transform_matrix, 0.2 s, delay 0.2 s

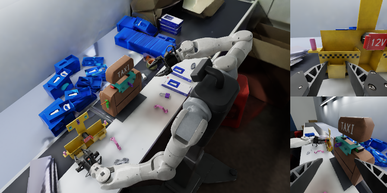R 385 -140 282, 48 81 -33, 86 -51 1, 82. L 509 456 37, 96 -17 -21, -18 -98 -1, 42. Camera -124 705 1227, 36 -53 -77, -83 -56 0
right matrix: 0.164 0.862 0.480 0.385 0.288 -0.507 0.812 -0.140 0.943 0.005 -0.331 0.282; gripper: 0.082
left matrix: 0.204 -0.177 0.963 0.509 -0.042 -0.984 -0.172 0.456 0.978 -0.005 -0.208 0.037; gripper: 0.042

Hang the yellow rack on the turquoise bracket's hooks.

right matrix: 0.162 0.863 0.479 0.385 0.288 -0.506 0.813 -0.140 0.944 0.006 -0.330 0.282
left matrix: 0.204 -0.178 0.963 0.508 -0.041 -0.984 -0.173 0.456 0.978 -0.004 -0.208 0.063; gripper: 0.000
